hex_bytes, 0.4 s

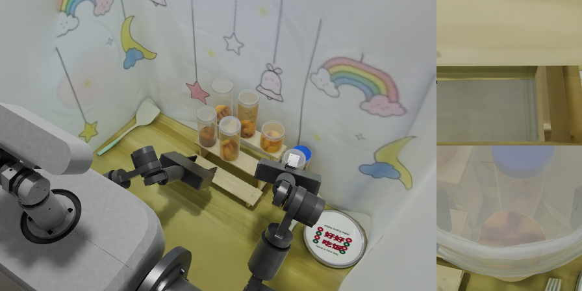R 209 952 585, 26 71 65, 93 -1 -36, 65. L -62 1118 702, 40 70 59, -83 0 56, 79. Camera 1176, -1 82 57, 100 1 0

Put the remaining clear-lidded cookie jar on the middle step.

88F4117C76D17ED9276D38008008008037F8803280
